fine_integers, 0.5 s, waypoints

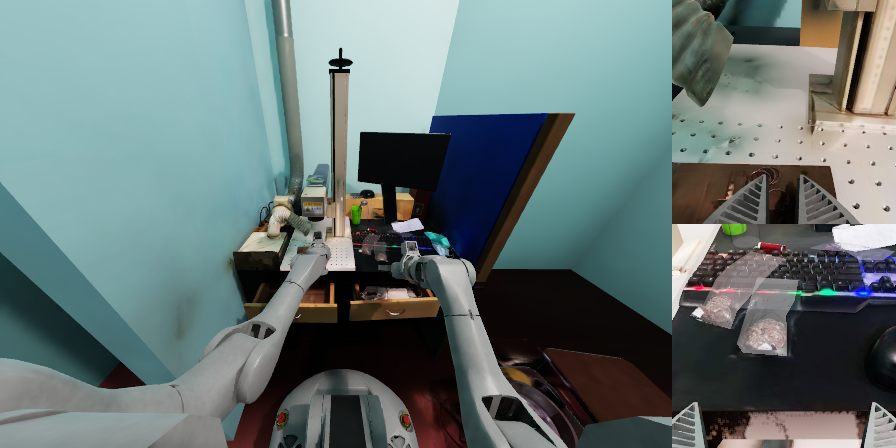R 505 -223 40, 75 1 -66, -1 -100 -2, 119. L 651 116 34, 86 7 -50, 9 -100 0, 20. Base. Camera -116 26 608, 87 1 -49, 1 -100 0
50464,-22264,3954,-28433,239,-12914,11856,65080,11623,3429,-26832,-1184,-15540,2047,0,0,0

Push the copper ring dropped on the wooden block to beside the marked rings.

50464,-22264,3945,-28435,237,-12911,11856,65292,10399,3524,-26865,-1091,-15532,2100,0,0,9
